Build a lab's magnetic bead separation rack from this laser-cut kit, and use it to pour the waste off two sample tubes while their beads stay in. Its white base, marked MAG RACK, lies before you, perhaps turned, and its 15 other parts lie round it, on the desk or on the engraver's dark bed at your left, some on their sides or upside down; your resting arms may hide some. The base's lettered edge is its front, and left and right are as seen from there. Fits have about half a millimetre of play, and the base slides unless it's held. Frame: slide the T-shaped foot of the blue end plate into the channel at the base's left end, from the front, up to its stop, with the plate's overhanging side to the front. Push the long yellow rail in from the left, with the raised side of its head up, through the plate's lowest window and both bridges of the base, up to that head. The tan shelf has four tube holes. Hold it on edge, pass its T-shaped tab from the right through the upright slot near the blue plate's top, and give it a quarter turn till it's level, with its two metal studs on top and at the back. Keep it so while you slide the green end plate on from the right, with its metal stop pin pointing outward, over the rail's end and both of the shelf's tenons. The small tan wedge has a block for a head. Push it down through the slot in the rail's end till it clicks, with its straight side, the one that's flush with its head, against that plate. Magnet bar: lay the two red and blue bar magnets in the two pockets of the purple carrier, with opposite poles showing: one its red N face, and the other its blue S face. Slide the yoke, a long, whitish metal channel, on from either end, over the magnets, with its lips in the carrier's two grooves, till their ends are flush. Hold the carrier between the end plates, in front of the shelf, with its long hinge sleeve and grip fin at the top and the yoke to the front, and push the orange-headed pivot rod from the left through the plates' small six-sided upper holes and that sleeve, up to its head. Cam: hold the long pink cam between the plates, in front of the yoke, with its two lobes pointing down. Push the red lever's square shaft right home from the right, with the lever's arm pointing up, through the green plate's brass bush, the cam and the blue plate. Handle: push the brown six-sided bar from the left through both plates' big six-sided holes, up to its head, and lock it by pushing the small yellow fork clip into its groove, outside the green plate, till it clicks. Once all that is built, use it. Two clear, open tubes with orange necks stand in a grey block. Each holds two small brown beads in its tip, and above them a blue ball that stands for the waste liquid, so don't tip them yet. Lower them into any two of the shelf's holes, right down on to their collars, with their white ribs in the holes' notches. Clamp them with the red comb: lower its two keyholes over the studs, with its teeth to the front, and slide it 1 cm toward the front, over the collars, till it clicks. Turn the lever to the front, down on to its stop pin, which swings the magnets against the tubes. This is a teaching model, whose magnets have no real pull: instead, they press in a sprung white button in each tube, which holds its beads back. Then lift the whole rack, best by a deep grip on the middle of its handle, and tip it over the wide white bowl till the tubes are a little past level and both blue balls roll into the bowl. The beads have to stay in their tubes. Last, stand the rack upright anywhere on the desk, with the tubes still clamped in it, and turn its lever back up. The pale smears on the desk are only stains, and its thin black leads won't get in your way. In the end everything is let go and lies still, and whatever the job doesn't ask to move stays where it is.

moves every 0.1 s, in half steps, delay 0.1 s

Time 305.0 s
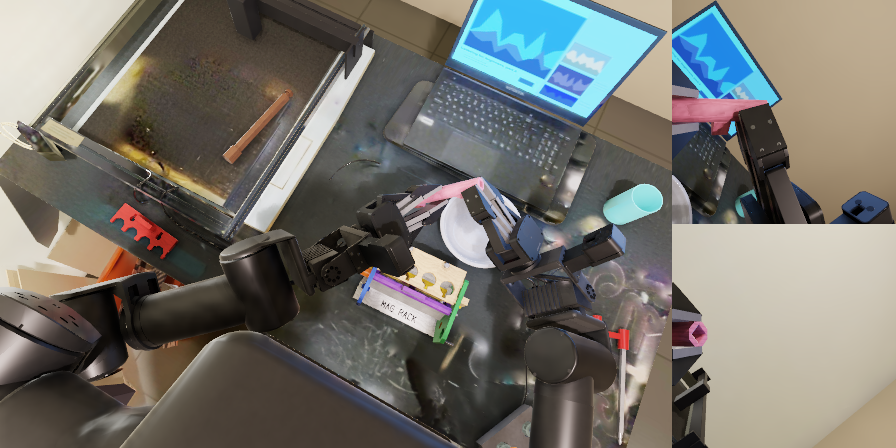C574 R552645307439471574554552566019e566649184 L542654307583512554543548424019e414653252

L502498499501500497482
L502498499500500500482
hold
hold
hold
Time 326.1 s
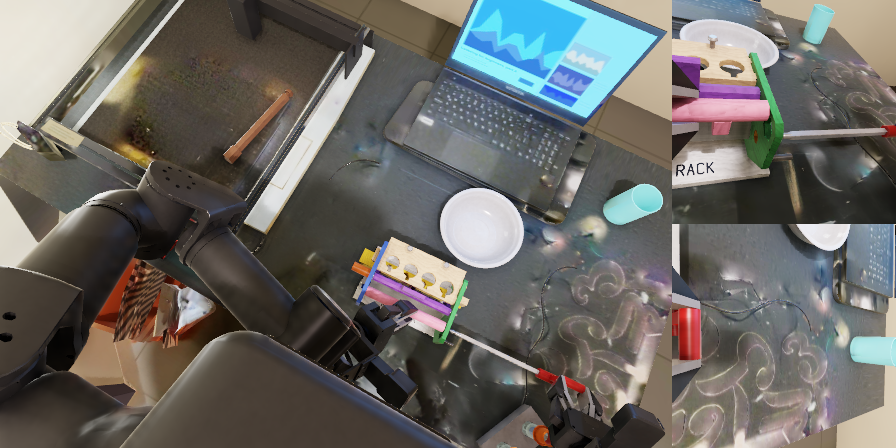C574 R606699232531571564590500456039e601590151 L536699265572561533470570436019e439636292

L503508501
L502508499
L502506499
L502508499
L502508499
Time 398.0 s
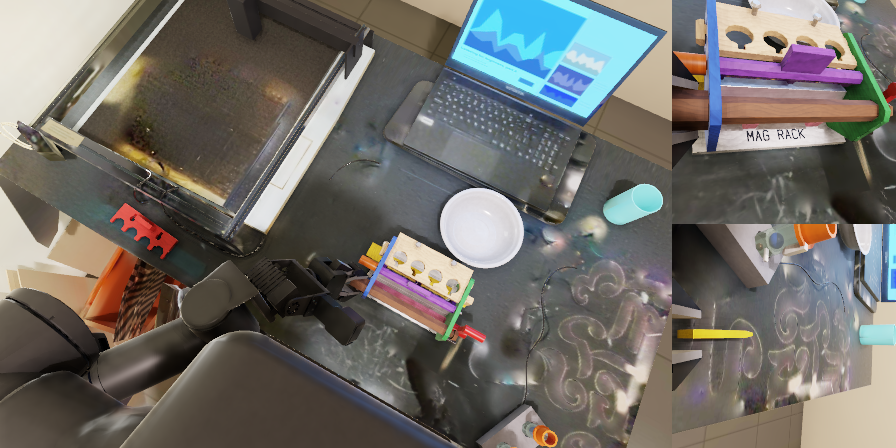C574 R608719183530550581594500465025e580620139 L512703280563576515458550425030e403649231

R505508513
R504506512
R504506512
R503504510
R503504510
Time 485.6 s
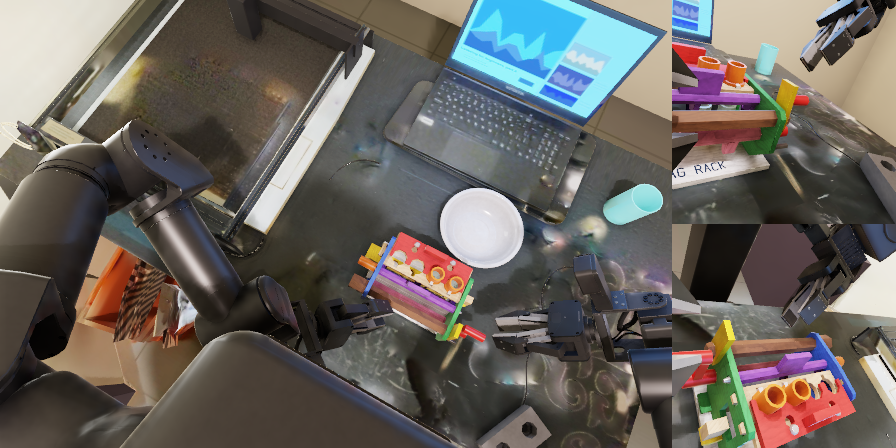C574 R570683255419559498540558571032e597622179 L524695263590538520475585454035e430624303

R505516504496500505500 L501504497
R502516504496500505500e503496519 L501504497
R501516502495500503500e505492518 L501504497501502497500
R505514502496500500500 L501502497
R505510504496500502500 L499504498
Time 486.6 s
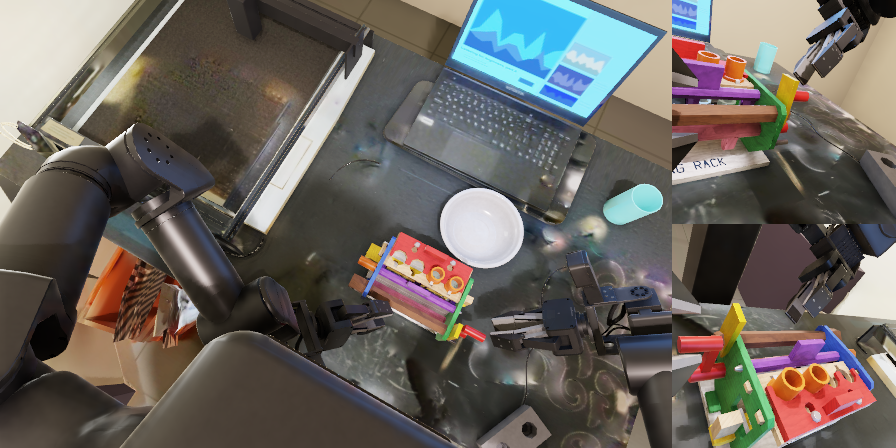C574 R571690255416553493536566566032e596624186 L524696263591537520475585454035e430625302

R507508501 L501502497
R502506504498500501500
R501506502 L501502497
R501508502496500502500
R501508502 L501502497
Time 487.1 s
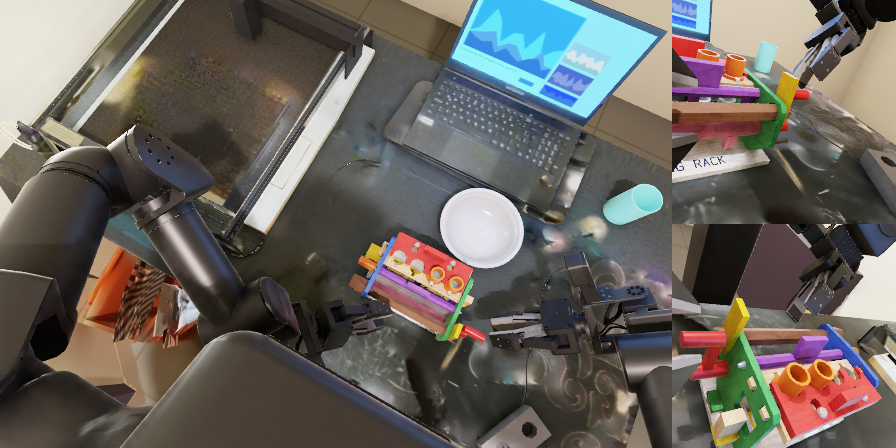C574 R571692255415552492535568565032e596623188 L524697263591537519475585454035e431625302

R502508504496498502500e503492519
R504506503e505490518 L502502499
R505504504
hold
hold
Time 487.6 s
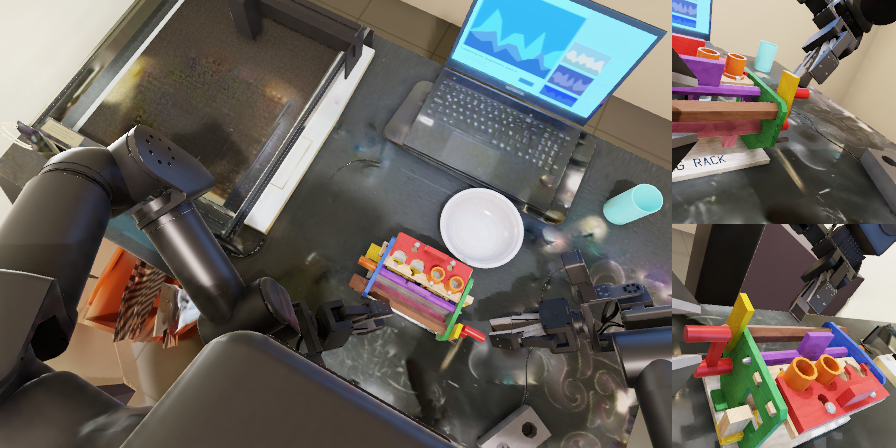C574 R572694255414551490534570563032e596623191 L524697263591537520475585454035e431625302

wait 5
L503502501502500499500
L504504503504502498500
L505506502
L506506503502500499500
L506504503
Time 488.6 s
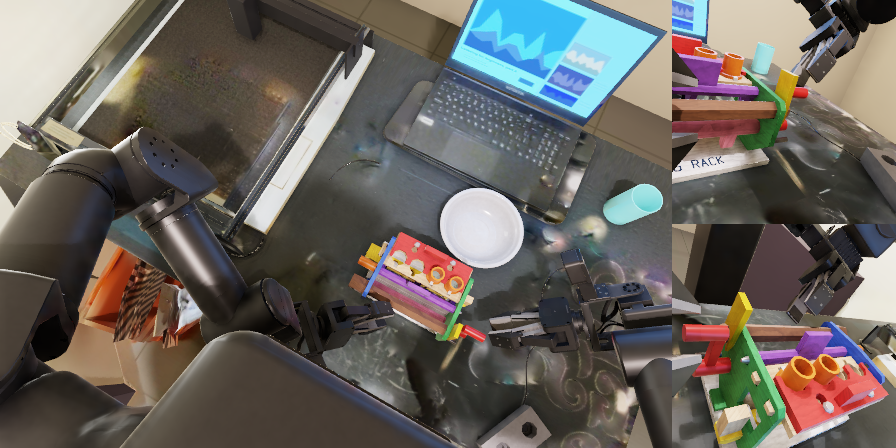C574 R572694255414551490534570563032e596623191 L525698263591536519476586456035e432626302

L506502503
L508502502
L510502502
L510504502
L508504502
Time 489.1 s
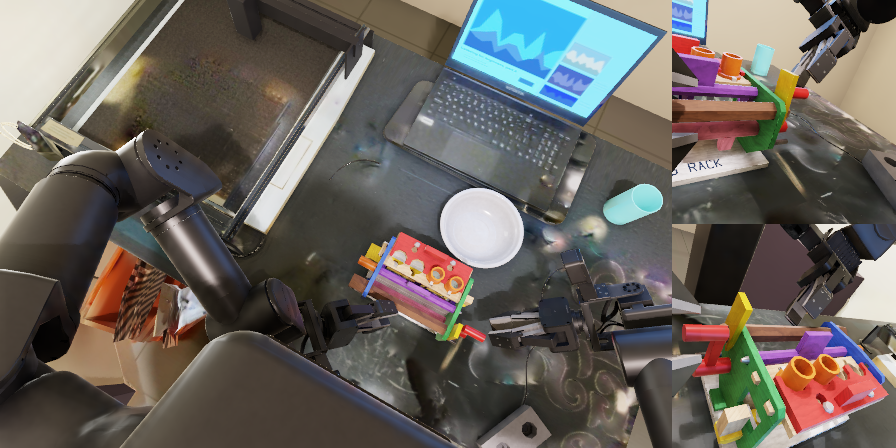C574 R572694255414551490534570563032e596623191 L527699264592535520476587457035e433626301

L508504502
L508504502
L508504502
L508504502
L508504502
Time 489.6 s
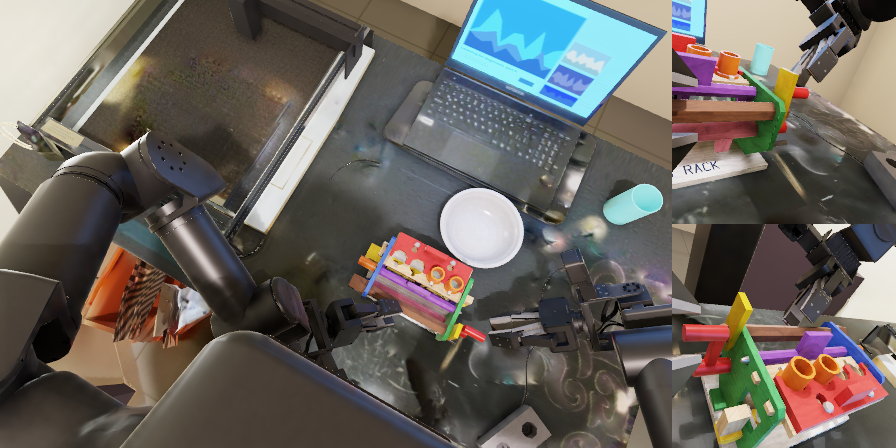C574 R572694255414551490534570563032e596623191 L529699264592535520476587457035e434627301

L508504502
L508506502
L507504501
L507504501
L508504502
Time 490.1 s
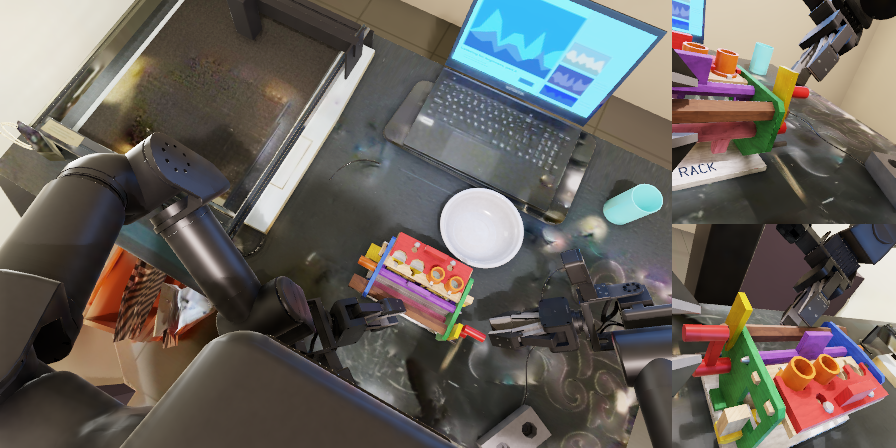C574 R572694255414551490534570563032e596623191 L531700265592535520476587457035e435627301

L508504502
L508504502
L510504502
L510504502
L508504502
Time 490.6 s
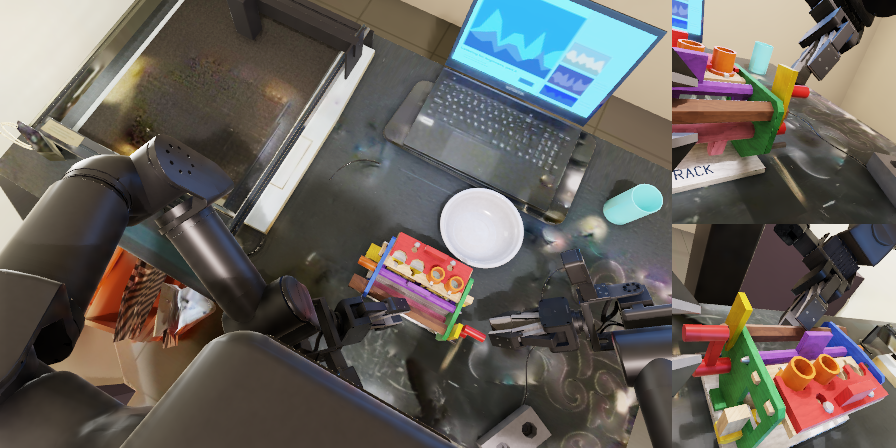C574 R572694255414551490534570563032e596623191 L533701265592535520476587457035e437628300

L508506502
L508506502
L507504501
L508504502
L508504502
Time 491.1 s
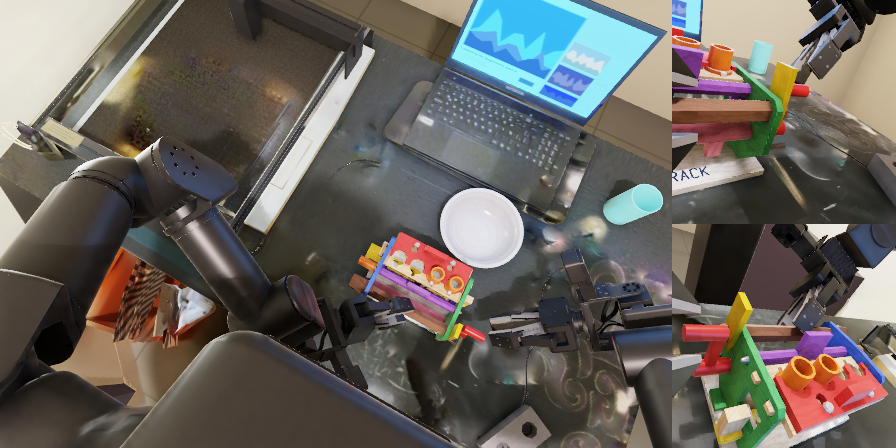C574 R572694255414551490534570563032e596623191 L535702265592535520476587457035e438628300

L508504502
L507504501
L508504502
L505502502
L503502501500500500465
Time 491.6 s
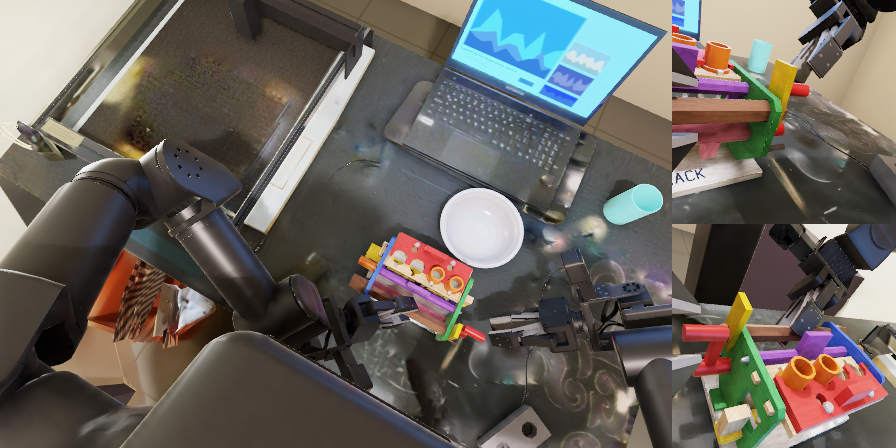C574 R572694255414551490534570563032e596623191 L537702266592535520476587457035e439629299

L500502500500500500465
L500502500500500500477
L500500500500500500481
L500500500500500500481
L500500500500500500481
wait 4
R496500500
R493502499498502501500
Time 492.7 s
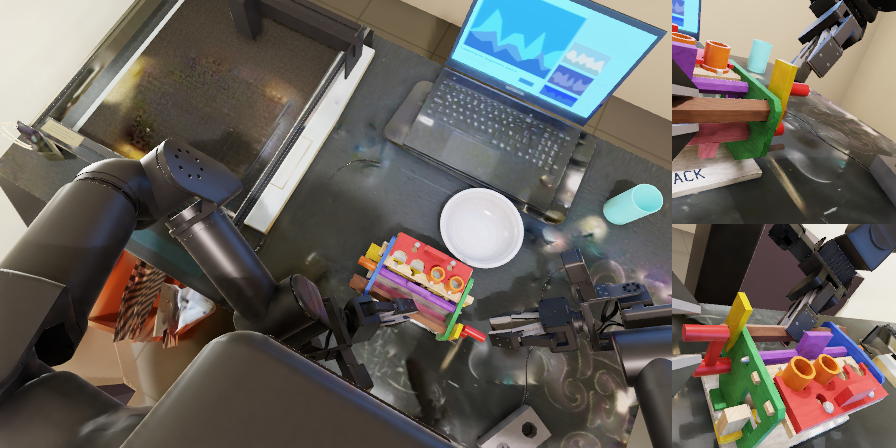C574 R571694256414551490534570563032e596623191 L537702266592535519476587457020e440629299

R490504498
R487504498
R490502498
R492504498
R491506496e505492504
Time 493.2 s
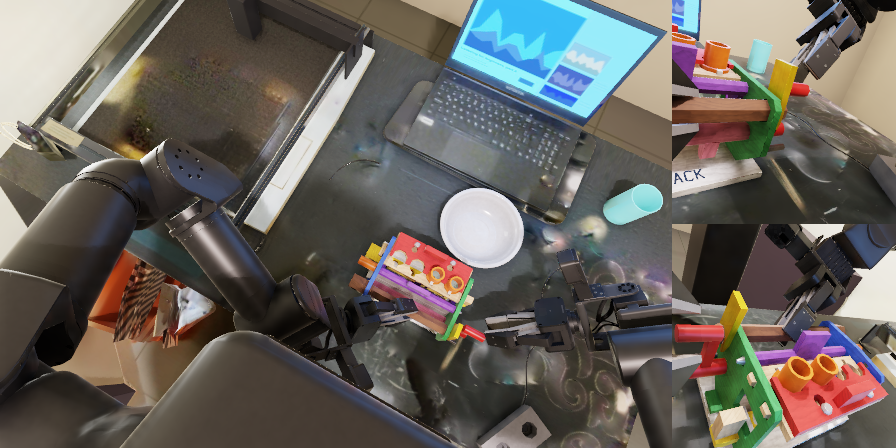C574 R570694256414550491534570563032e596623191 L537702266592535519476587457020e440629299

R488506495e505490504
R493504495
R493504499
R490504498
R489506497
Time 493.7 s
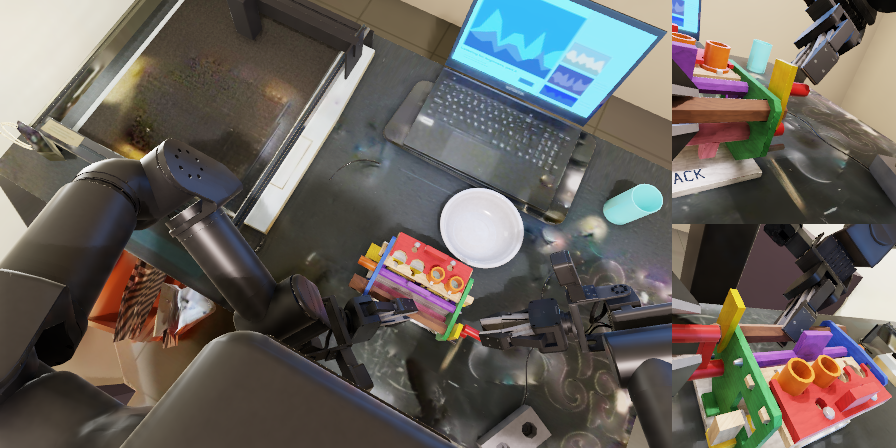C574 R568696255414550491534570563032e597622191 L537702266592535519476587457020e440629299

R488506495
R488506495
R487506498
R487506498
R489506497
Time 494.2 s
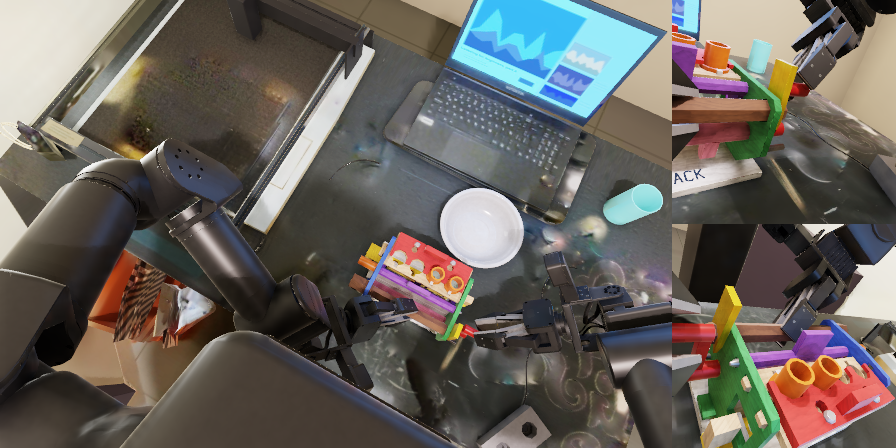C574 R565697255414551491534570563032e596623191 L537702266592535519476587457020e440629299

R491506496
R488506495e503494505
R491504496498498501468e505494504
R501500497498498501468
R503498501500500500481
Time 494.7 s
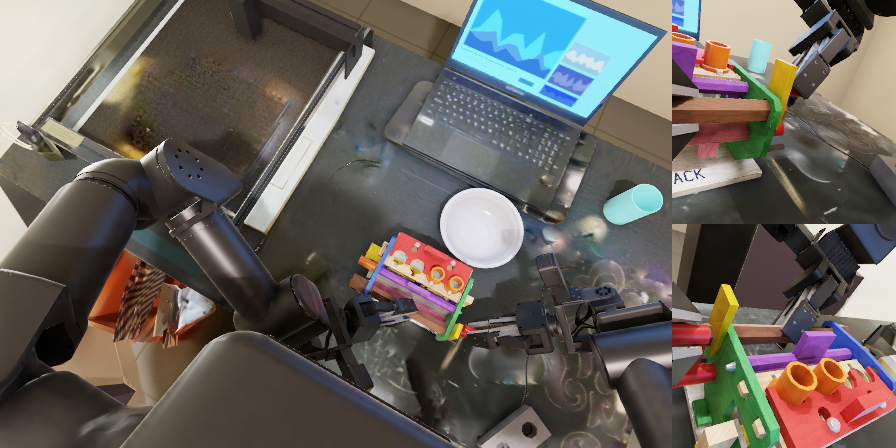C574 R563698255414550490534570562020e596622192 L537702266592535519476587457020e440629299

R500500500500500500486
R499500498500500500486
R499500498500500500486
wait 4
R496500493514500492490
R492500489528500485490
R492502484534500482490
R492504484534500482490
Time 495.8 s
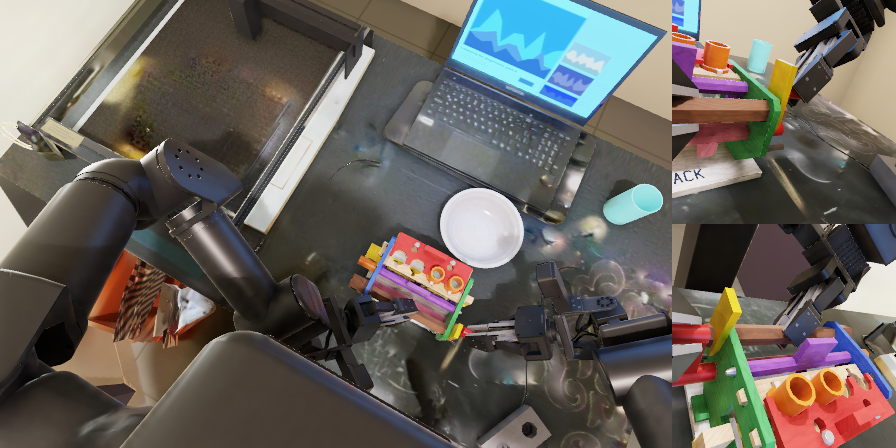C574 R563698253418557497538559571015e598620185 L537702266592535519476587457020e440629299

R492506484534500482490
R492506484531500481490
R492508484531500481490
R492508484534500482490
R492510486534500482490
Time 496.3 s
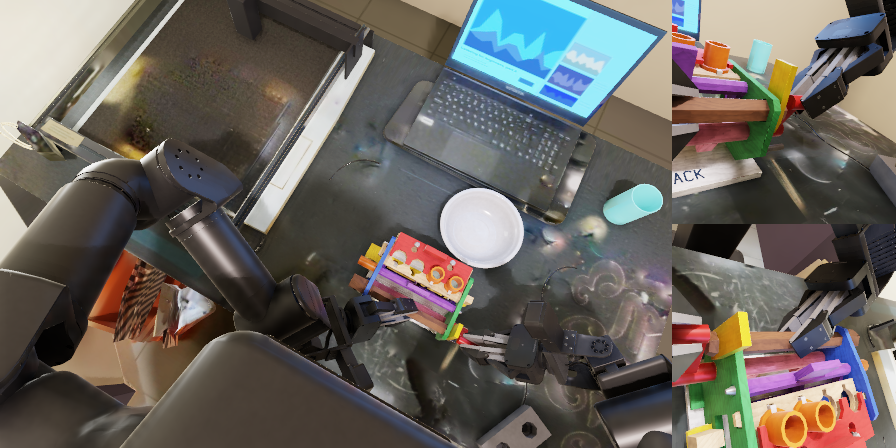C574 R561700250428568516546528584015e600614171 L537702266592535520477587457020e440629299

R492510486532500483490
R492512486532500483490
R493512488532502483490
R493514488532502483490
R494514489532500483490
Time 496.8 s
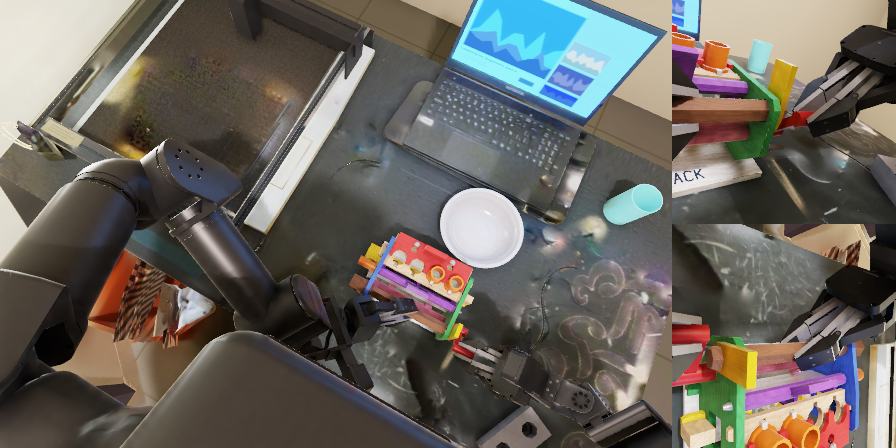C574 R559703247440570538548493588015e600609162 L537702266592534520477587457020e440629299

R494514489532500483490
R495516491532500483490
R496516493532500483490
R496516493532502483490
R497516495532502483490
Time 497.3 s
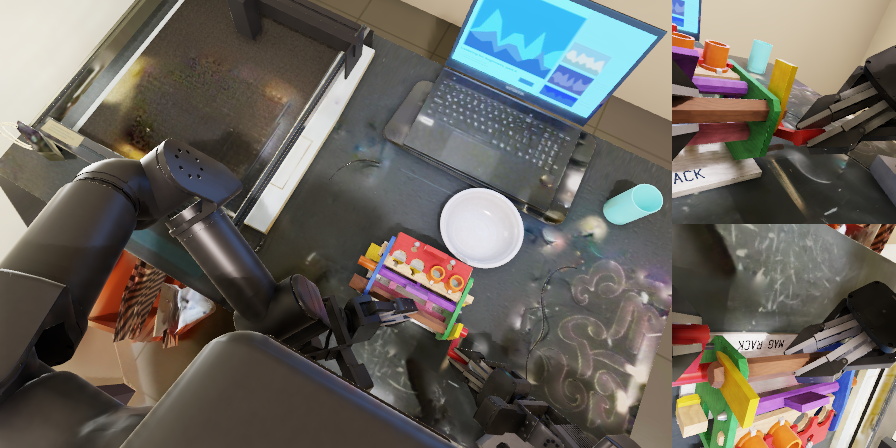C574 R558706245451564559544459580015e599608158 L537702266592534520477587457020e440629299

R497518495532500483490
R498516496528500485490
R499514498525500487490
R500512500519500490490
R498508501511502494490
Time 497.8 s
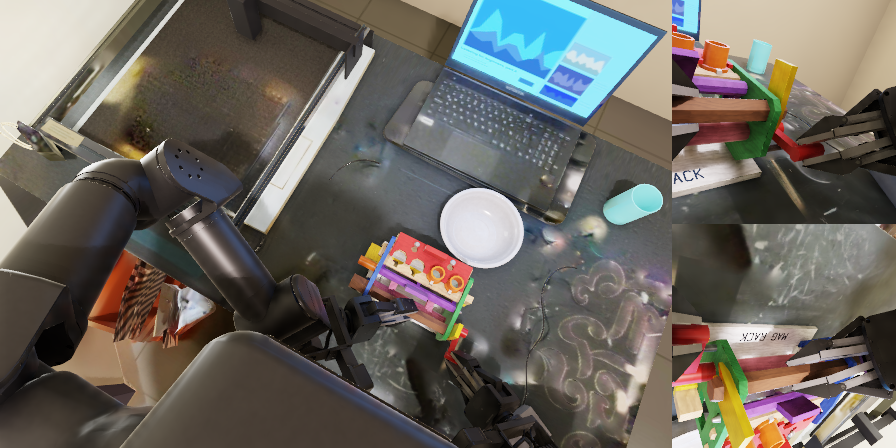C574 R557710244460554574537436567015e597612157 L537702266592534520477587457020e440629299

R498506501511502494490
R500508500516500492490
R501510502518500491490
R501508502514500492490
R498506501507500496490
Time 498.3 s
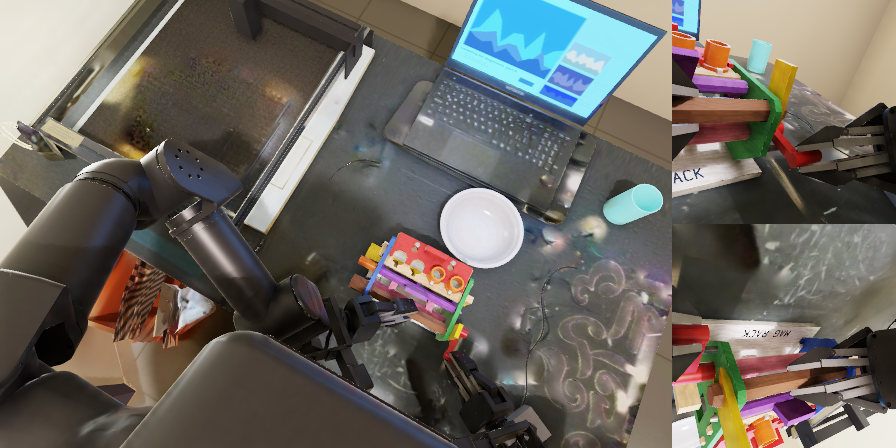C574 R557712244464546581532425558015e595615157 L537702266592535519476587457020e440629299

R499504503
R499504503
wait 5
R501504502500500500517
R501504502500500500517
R500504500499500498514
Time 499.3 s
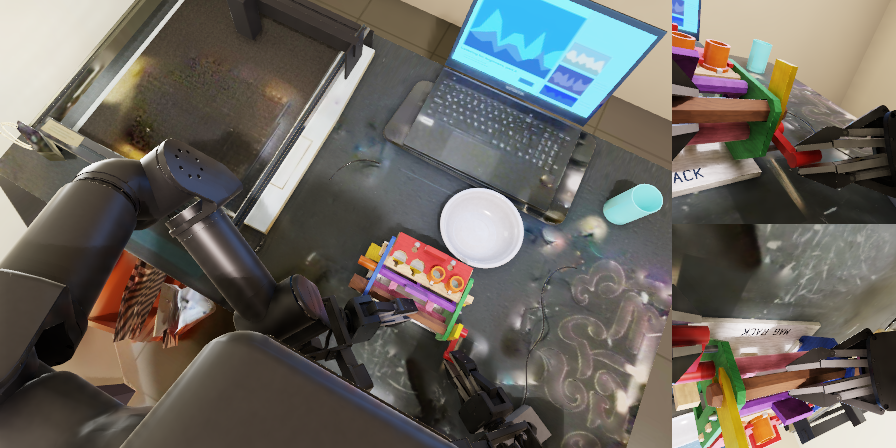C574 R557712244464544582531422555017e594616157 L537703266592535519476587457020e440629299

hold
hold
hold
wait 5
R504494491
R508488482
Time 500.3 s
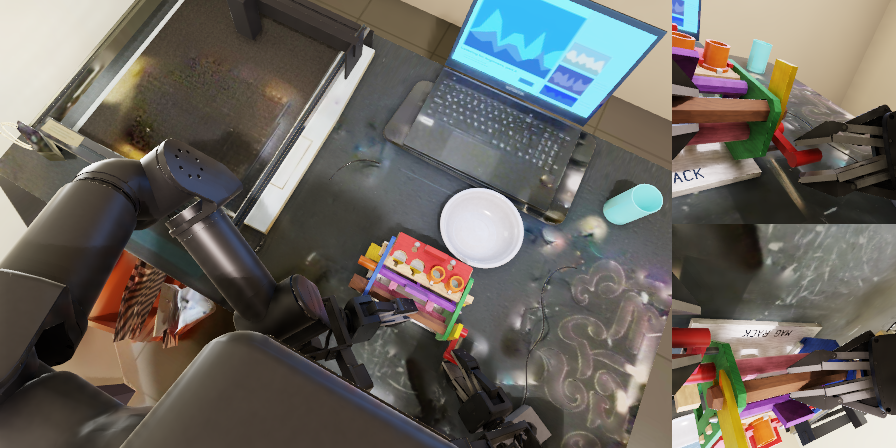C574 R558712244464544582530422555031e594616156 L537702266592535519476587457020e440629299

R509488475
R508488473
R508488473
R509488475
R506490481
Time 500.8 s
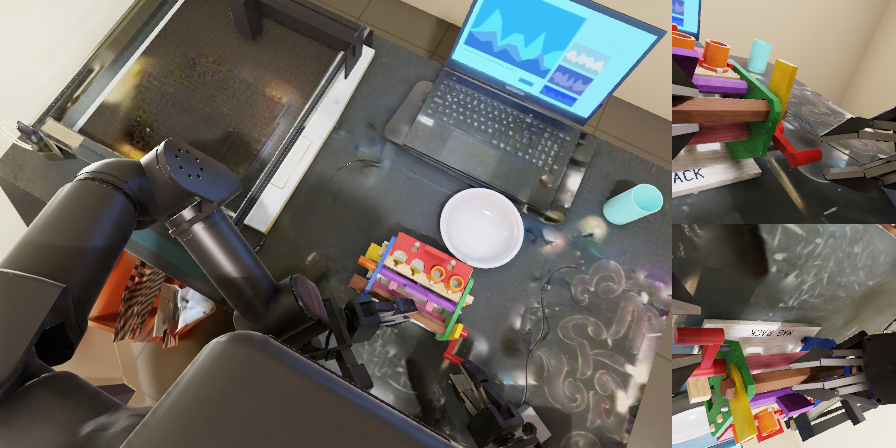C574 R560709238465544582530422555031e596611154 L537702266592535519476587457020e440629299

R506486486 L503498501
R506478486 L504496500501500497490
R508476485 L506494499
R507476487 L506492499502502495490
R507474487 L508490498
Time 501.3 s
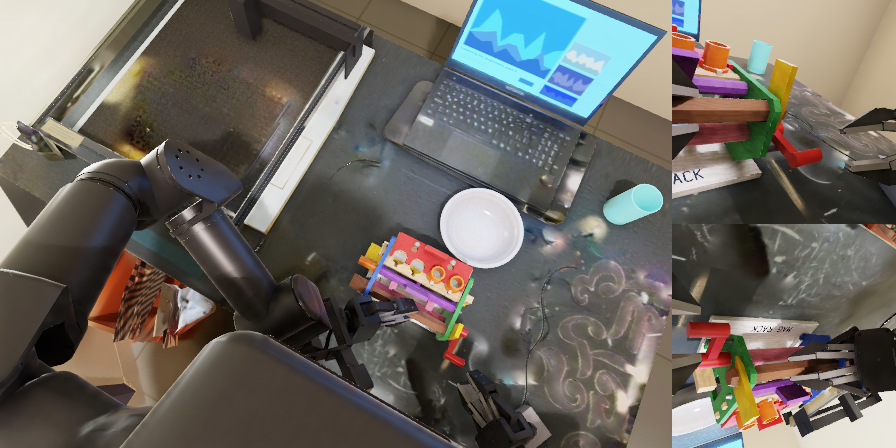C574 R562705235464545582530422555031e598605153 L537702266592534520477587457020e440629299

R509474486 L511488499
R507480487 L511486499502500495490
R505480488 L511482499
R507478487 L510478497
R509476486 L508474498
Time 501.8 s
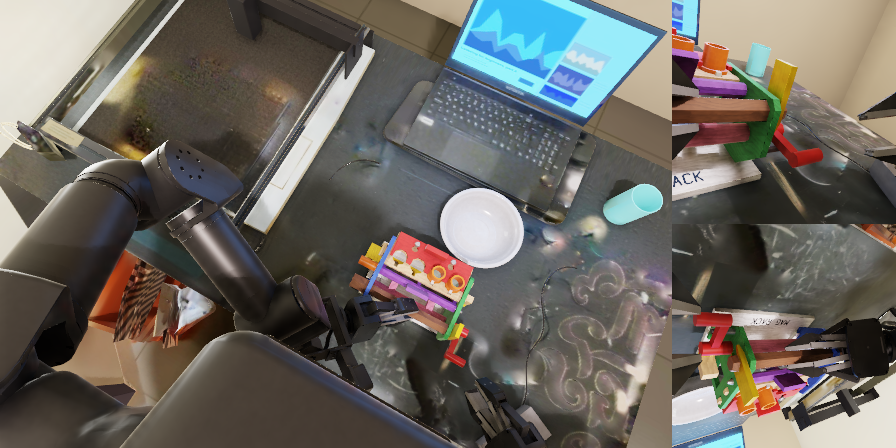C574 R564699232464545582530422555031e599599152 L538702266592533520478588458020e440629299

R509474486 L510472502
R506474486 L512470505
R506476486 L512468505502500495490
R505480488 L512470505502500495490
R503490494 L515464508501500493490
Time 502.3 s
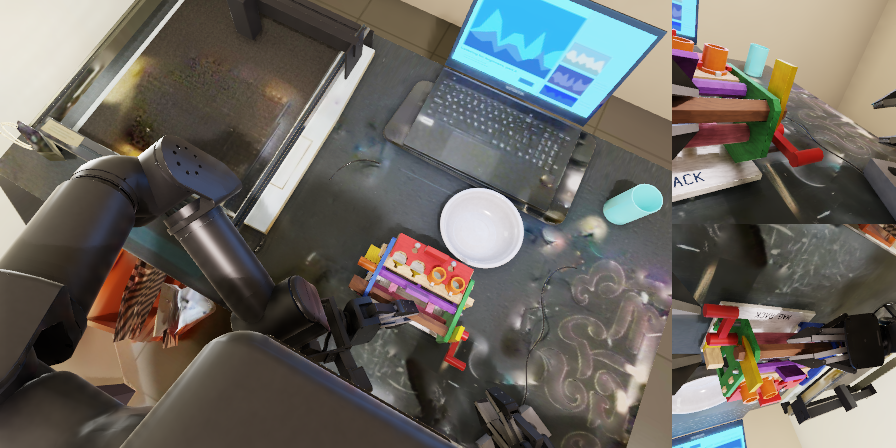C574 R566693228464545582530422555031e600592151 L537699265592534519477587457020e439628300

L518456508501500493490
L521450509501500493490
L521450509501500493490
L521452509502498495490
L518462508502498495490
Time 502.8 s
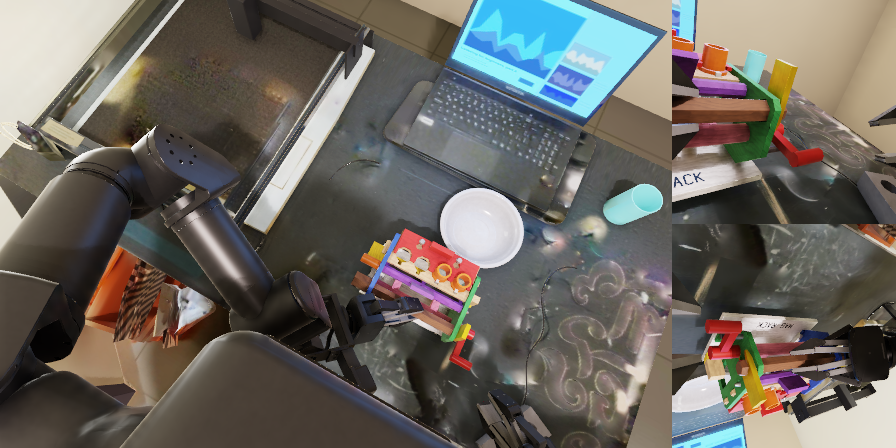C574 R566692228464545582530422555031e601590151 L538693266592534519477587456020e439625302

L520462508496498493490
L522460511493496495490
L527452513491496496490
L529450512490496494490
L528450515492494493490
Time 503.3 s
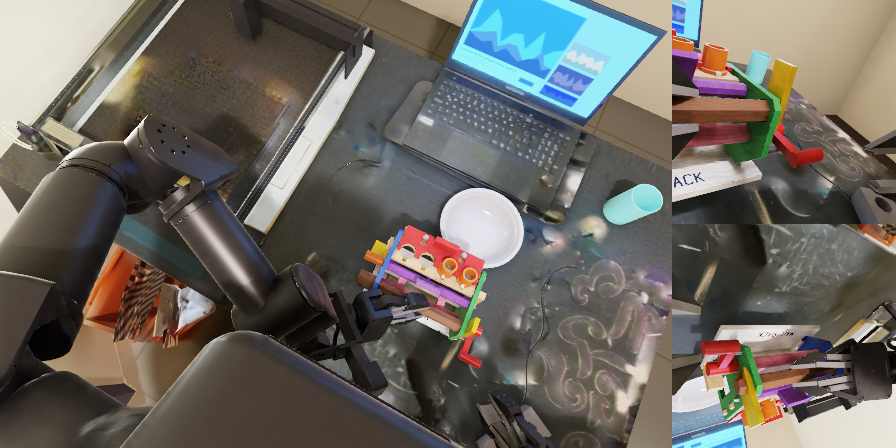C574 R566692228464544582530422555031e601590151 L541688267591537519476583450020e438623304

L524458512494496494490
L526460511491494496490
L530460514485492497490
L533456514484492495490
L527460513488494495490
